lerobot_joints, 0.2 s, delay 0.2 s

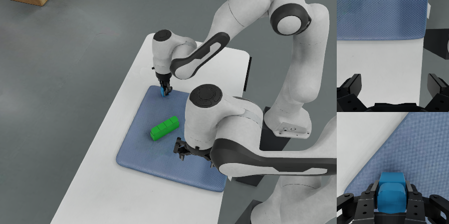R joints -1 16 9 -122 -4 137 105, 564 -173 62, -1 -1 -100, -65 76 0, 30. L joints 0 -43 1 -145 0 101 44, 322 253 297, -2 0 -100, -100 -1 2, 85. Camera 296 645 1112, 17 -55 -82, -96 -29 0
{"right_j1.pos": -1.2, "right_j2.pos": 16.0, "right_j3.pos": 9.3, "right_j4.pos": -122.3, "right_j5.pos": -4.3, "right_j6.pos": 137.4, "right_j7.pos": 105.3, "right_grip.pos": 36, "left_j1.pos": -0.1, "left_j2.pos": -42.6, "left_j3.pos": 0.8, "left_j4.pos": -145.0, "left_j5.pos": 0.4, "left_j6.pos": 100.9, "left_j7.pos": 44.3, "left_grip.pos": 100}

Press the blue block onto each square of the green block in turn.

{"right_j1.pos": 1.5, "right_j2.pos": 7.5, "right_j3.pos": 11.2, "right_j4.pos": -121.7, "right_j5.pos": -1.6, "right_j6.pos": 128.9, "right_j7.pos": 105.4, "right_grip.pos": 0, "left_j1.pos": -0.1, "left_j2.pos": -42.6, "left_j3.pos": 0.8, "left_j4.pos": -145.0, "left_j5.pos": 0.4, "left_j6.pos": 100.9, "left_j7.pos": 44.3, "left_grip.pos": 100}
